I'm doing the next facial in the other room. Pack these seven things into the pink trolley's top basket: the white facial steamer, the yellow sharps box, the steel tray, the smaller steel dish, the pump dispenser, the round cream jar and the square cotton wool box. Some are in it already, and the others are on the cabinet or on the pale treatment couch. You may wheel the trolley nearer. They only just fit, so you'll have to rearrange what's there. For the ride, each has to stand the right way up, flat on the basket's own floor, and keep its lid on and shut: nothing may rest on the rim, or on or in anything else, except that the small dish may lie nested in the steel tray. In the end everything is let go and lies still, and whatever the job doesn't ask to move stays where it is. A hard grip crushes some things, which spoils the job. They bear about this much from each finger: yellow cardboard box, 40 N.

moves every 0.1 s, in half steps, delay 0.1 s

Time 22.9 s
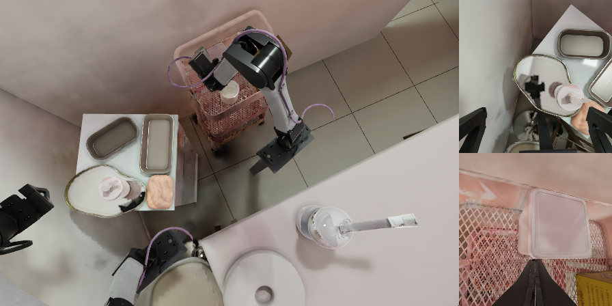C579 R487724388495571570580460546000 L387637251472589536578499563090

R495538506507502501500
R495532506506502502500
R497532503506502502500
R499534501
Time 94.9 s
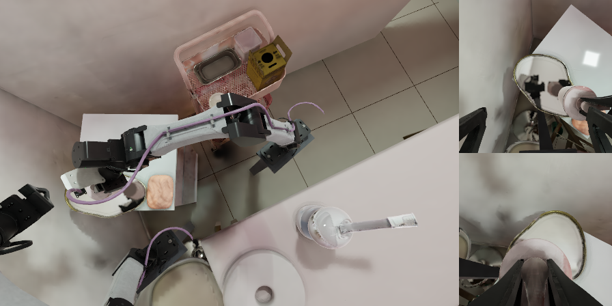C579 R408667258434562457445500584020 L387637251472589536578499563090

R500518500
R500518500
R500516500
R500516500
R517516517500504497490
R533516535500510497490
R554512553500516497490
R559474566499520504490
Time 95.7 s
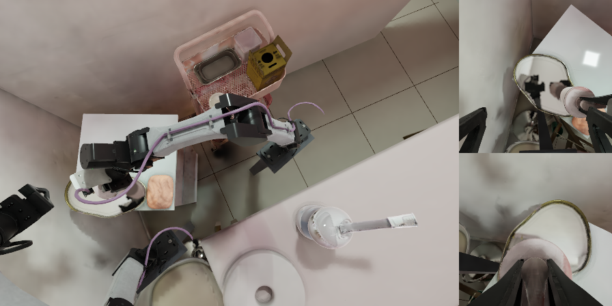C579 R413675260438567459446502584020 L387637251472589536578499563090

R547432571497522516490
R537416576494524522490
R538426574496526520490
R548450572495526514490
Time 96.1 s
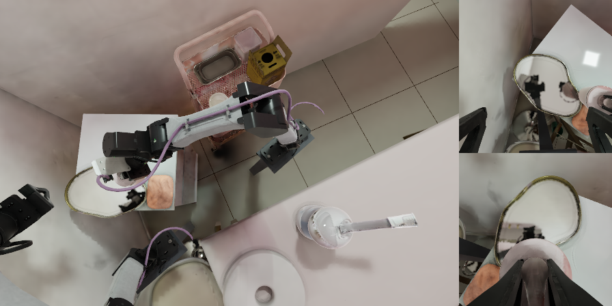C579 R423675270435568465454501589020 L387637251472589536578499563090

R553466573496526510490
R554470575496526507490
R551466575498526509490
R551462575496526510490
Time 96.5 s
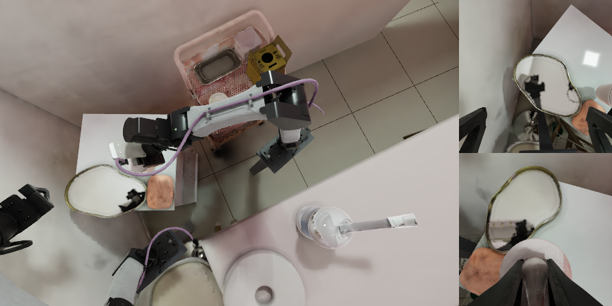C579 R433674280431567473464501593020 L387637251472589536578499563090

R554464575496524510490
R555468573496524510490
R555474573498526509490
R555480573498526509490
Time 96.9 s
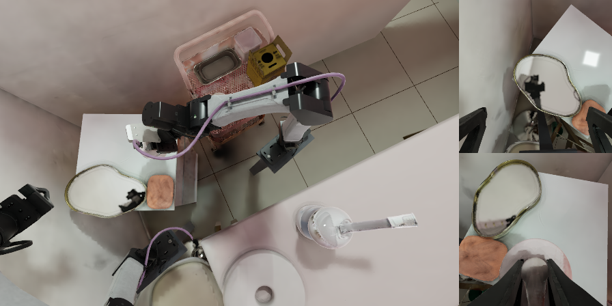C579 R442672291428567481475501597020 L387637251472589536578499563090

R555482573499526507490
R553486576499526507490
R553486576499526507490
R554490575499524507490
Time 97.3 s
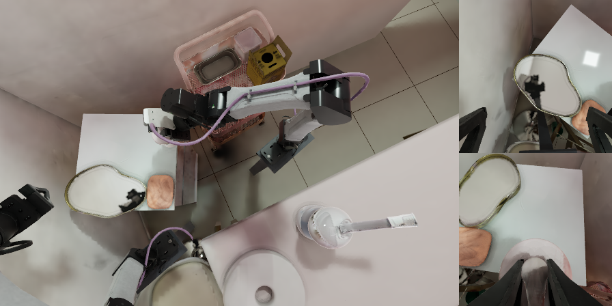C579 R451673303426566490486500599020 L387637251472589536578499563090

R554494575499526507490
R553496576499526507490
R544496565499522507490
R544498565499522507490
